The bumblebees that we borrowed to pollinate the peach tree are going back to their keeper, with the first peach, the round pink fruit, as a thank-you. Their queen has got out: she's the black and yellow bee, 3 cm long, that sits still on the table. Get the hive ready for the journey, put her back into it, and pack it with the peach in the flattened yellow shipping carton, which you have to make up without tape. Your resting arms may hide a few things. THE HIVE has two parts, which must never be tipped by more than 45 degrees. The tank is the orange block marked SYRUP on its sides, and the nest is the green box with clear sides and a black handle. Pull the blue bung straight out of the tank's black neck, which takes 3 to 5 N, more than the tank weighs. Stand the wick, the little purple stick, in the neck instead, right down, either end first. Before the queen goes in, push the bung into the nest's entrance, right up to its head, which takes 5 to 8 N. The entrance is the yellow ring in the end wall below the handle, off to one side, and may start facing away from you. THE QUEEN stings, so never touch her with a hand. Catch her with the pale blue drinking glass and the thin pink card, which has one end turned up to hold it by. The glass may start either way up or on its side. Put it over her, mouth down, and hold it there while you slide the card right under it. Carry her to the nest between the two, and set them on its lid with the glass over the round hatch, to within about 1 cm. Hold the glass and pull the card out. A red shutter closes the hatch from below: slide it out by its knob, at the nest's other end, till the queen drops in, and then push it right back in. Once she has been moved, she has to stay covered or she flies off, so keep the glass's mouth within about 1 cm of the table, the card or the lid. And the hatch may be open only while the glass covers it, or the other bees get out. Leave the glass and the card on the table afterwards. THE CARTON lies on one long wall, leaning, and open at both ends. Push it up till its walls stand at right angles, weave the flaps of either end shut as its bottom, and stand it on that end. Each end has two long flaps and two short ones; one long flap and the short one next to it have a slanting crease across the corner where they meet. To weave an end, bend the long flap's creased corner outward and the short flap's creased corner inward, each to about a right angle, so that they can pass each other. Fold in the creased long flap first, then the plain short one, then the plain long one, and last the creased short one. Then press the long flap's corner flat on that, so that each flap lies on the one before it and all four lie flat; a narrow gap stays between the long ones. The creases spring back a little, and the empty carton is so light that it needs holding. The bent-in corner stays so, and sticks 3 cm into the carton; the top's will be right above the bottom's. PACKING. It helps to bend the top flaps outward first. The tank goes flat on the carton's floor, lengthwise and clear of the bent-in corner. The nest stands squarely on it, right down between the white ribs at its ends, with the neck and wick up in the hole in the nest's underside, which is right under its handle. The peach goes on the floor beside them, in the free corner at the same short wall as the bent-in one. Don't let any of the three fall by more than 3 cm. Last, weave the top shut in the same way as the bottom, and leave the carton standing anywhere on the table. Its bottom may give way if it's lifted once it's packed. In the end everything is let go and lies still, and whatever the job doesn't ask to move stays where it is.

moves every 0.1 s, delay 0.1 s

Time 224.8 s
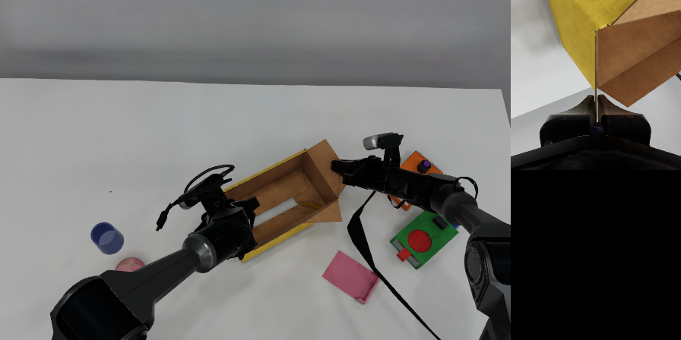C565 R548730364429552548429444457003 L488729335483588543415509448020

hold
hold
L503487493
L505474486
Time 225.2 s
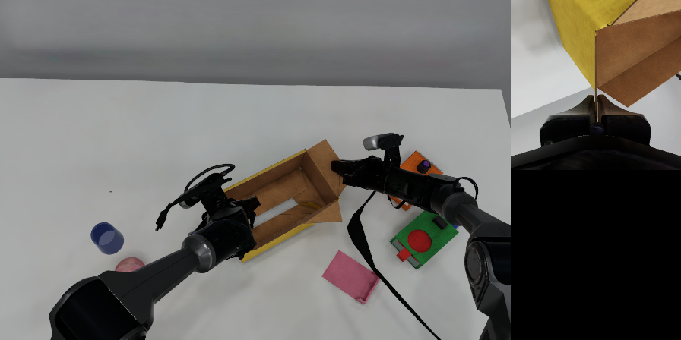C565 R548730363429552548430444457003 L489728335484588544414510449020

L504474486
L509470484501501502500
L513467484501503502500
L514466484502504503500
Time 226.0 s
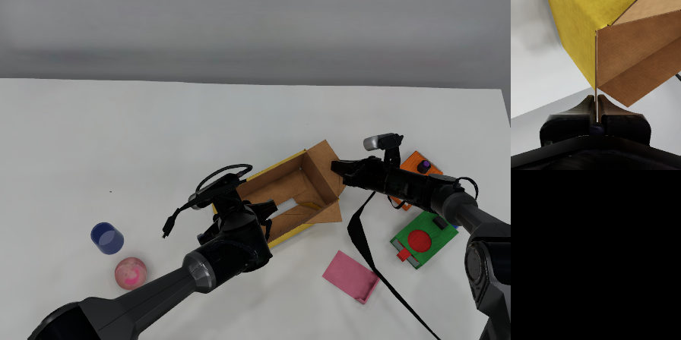C565 R548729363429552548430443457003 L497712329487586550410511457018

L523512519508513508495
L527514521509514507500
L530515524510516507500
L527513521509514505500
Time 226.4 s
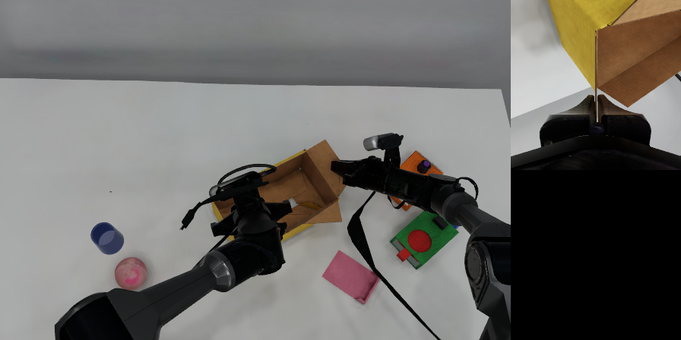C565 R548729363429552548430443457003 L503716335488580559404506472010

L524517524507512504490
L521520528507510504490
L521525533507510504500
L514519524505507503500
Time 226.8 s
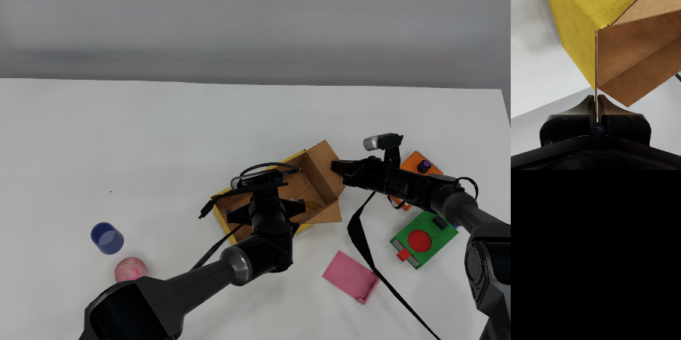C565 R548729363429552548430443457003 L511723344494574567401502489000

L509520526504505502500
L507522529503503501500
L507521526503502500500
L503513520
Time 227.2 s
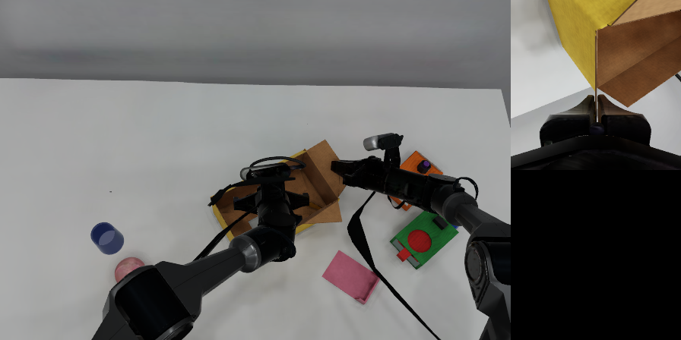C565 R548729363429552548430443457003 L513729351496572569400501493000

L500503514
L496493516
L492488519
L489488523
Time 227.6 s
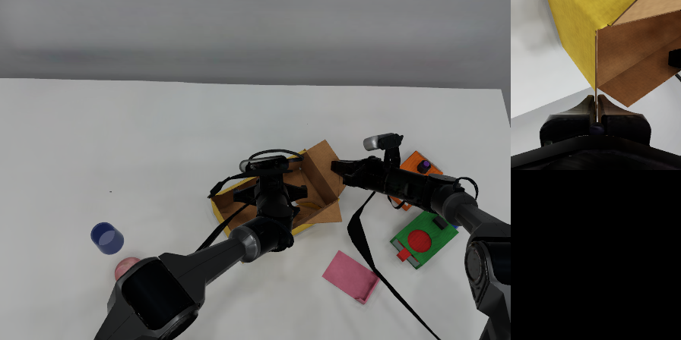C565 R548729363429552548430443457003 L513730356497571570400501494000

L487489525
L491492519
L491496518
L492500517501500501500
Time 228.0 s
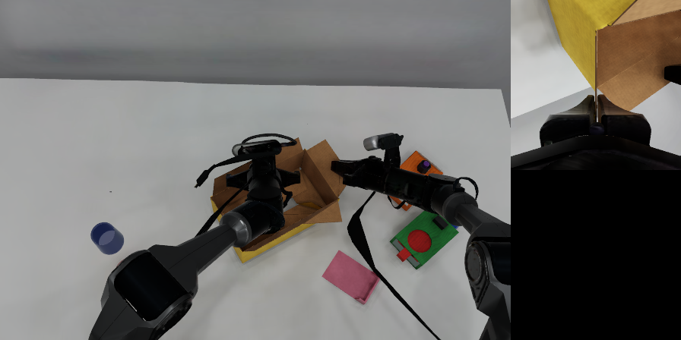C565 R548729363429552548430443457003 L509727362497571570400501494000

L491502517
L493504513
L494505511
L495507510
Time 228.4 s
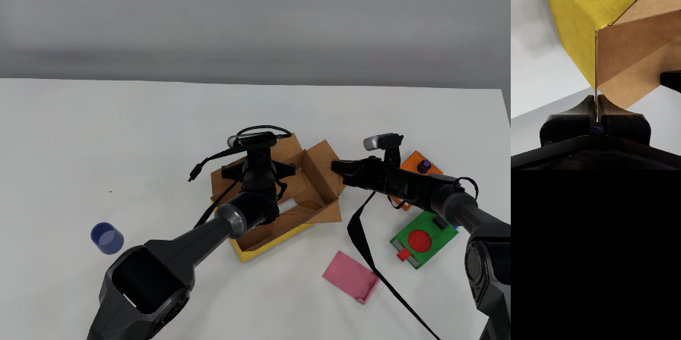C565 R548729363429552548430443457003 L507727366497571571400501495000

L495508510
L495508509
L495508509
L495508510
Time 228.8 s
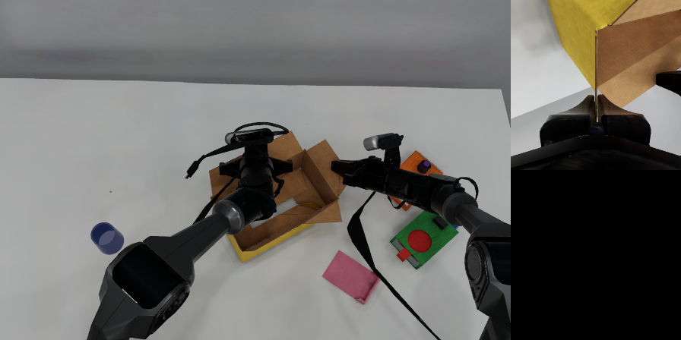C565 R548729363429552548430443457003 L506728369497571570400501495000

L495507508
L497506506
L497505504
L498505503
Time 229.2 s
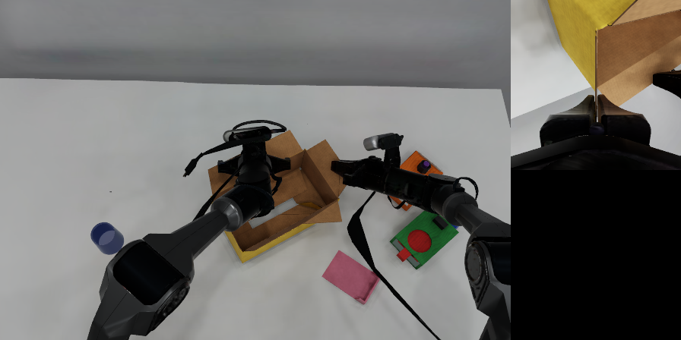C565 R548729363429552548430443457003 L505729370497571570400501495000

L498505503
L498505503
L498504502
L499503501
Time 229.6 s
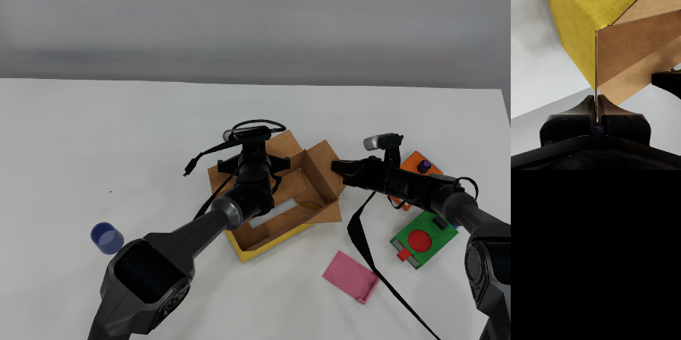C565 R548729363429552548430443457003 L505729370497571570400501494000

hold
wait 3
L500492492500501500500
L501484484500502501500
L491482474499508503500
